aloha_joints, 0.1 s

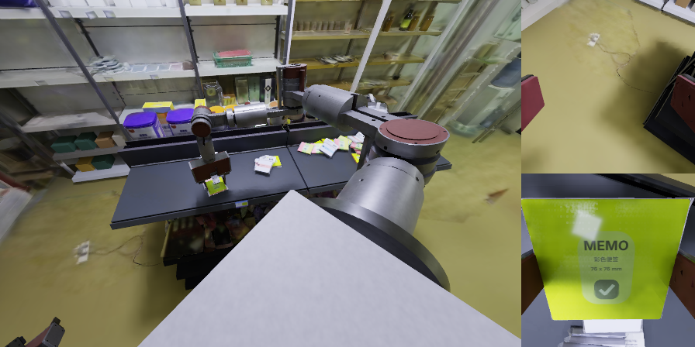R joints -13 63 4 -78 79 85 -109, 512 -287 67, 1 1 -100, 35 94 1, 76. L joints -81 -89 102 -101 16 46 -19, 560 433 -93, 75 3 -66, 3 -100 -1, 84. Torso joints 392. Base. Head -49 49. Camera 38 -43 700, 44 -51 -74, -75 -67 2
[-1.421, -1.559, 1.783, -1.771, 0.285, 0.800, -0.340, 1.00, -0.229, 1.106, 0.063, -1.353, 1.381, 1.475, -1.894, 0.90, 0.392, 0.000, 0.000, 0.000, -0.848, 0.849]

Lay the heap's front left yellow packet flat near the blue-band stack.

[-1.421, -1.559, 1.783, -1.771, 0.285, 0.800, -0.340, 1.00, -0.243, 1.108, 0.057, -1.344, 1.373, 1.463, -1.898, 0.77, 0.392, 0.000, 0.000, 0.000, -0.848, 0.849]
